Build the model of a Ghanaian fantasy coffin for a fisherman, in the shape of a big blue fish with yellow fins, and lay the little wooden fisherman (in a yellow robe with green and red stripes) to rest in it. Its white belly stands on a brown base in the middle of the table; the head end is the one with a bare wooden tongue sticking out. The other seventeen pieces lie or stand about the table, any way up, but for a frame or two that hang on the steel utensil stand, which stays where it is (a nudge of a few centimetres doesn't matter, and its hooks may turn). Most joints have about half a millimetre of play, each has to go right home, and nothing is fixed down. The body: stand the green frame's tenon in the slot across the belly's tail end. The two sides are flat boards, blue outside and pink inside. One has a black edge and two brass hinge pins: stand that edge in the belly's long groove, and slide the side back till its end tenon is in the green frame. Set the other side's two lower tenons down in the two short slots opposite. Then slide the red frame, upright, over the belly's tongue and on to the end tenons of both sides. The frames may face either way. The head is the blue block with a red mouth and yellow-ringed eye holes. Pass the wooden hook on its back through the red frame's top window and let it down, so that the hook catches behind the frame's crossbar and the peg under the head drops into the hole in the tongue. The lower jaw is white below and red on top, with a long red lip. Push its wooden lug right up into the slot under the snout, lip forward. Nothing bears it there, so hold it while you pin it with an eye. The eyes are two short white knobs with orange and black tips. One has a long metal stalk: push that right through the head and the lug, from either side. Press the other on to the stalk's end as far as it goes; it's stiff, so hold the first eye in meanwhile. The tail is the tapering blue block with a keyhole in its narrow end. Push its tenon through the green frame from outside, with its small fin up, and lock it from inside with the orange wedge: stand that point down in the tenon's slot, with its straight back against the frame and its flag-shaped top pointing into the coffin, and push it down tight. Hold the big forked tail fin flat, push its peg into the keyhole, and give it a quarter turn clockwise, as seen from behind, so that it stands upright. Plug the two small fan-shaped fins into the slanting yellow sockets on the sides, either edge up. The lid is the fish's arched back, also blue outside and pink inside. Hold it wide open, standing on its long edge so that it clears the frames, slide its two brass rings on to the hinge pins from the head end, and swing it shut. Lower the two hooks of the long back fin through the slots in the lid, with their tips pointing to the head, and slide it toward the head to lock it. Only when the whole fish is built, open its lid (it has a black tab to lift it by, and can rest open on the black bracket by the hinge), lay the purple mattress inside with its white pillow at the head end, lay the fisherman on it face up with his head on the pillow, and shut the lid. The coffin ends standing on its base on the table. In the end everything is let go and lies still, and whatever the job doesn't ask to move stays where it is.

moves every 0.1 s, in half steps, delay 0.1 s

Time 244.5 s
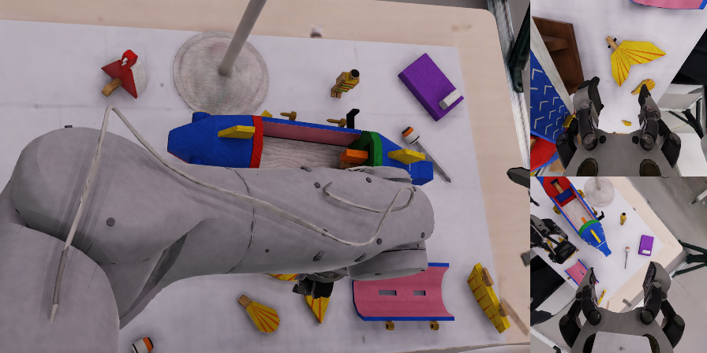C568 R622650312453575546561489579089e683576215 L567700280500600500513500401063e498600268

R509500498498520510500
R511500498497524512500
R513502497498522510500
R509502496498522510500
